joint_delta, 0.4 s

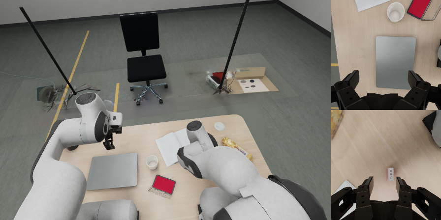R joints -10 -29 28 -171 0 135 91, 267 -229 136, -11 -27 -96, -85 52 -4, 41. L joints 0 -42 1 -152 -1 114 45, 339 250 330, 5 -2 -100, -100 -2 -5, 85. Camera -103 5 1082, 63 -3 -78, -8 -100 -2

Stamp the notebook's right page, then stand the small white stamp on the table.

R521485481490533487467500
